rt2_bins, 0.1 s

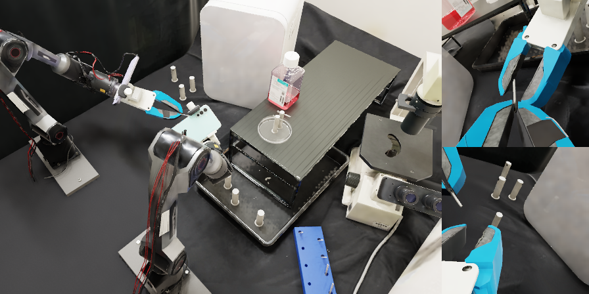R 369 21 77, 49 79 -37, 85 -36 38, 27. L 330 63 119, 52 -77 -38, -82 -32 -48, 3. Camera -108 -562 904, 44 44 -79, 71 -71 0

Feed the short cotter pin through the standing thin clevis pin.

0 131 131 124 134 139 122 204 130 132 125 123 137 138 255
